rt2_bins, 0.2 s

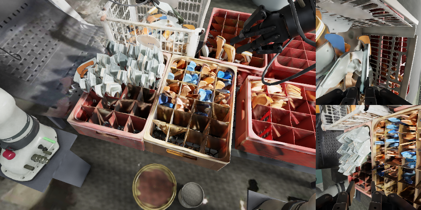R 353 -171 391, 0 71 -71, 0 -71 -71, 32. L 725 189 260, 5 -78 -62, 4 -62 78, 10. Camera -98 -78 718, 51 16 -85, 30 -95 0

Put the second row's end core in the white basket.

0 128 128 128 128 128 128 163 128 127 128 128 128 128 255
